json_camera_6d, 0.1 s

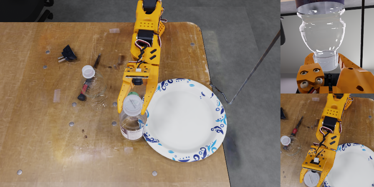R -13 29 420, -10 96 -28, 99 7 -10, 37. Camera 601, 0 -45 -89
{"arm": {"position": [-0.013, 0.029, 0.420], "rotation": [0.077, 0.286, 0.955, 0.992, 0.073, -0.102], "gripper": 0.037}}

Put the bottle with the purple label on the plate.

{"arm": {"position": [0.016, 0.025, 0.417], "rotation": [0.065, 0.281, 0.957, 0.997, 0.014, -0.072], "gripper": 0.000}}
